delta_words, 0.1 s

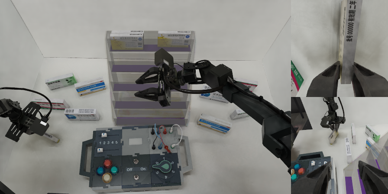R -23 573 359, -92 39 0, 4 9 100, 42. L -447 812 318, 3 100 4, -42 5 -91, 12. Camera 862, 0 87 50, 100 0 0

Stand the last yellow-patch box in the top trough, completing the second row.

R open 2 L right 2 up 20 tipaway 0 close 5
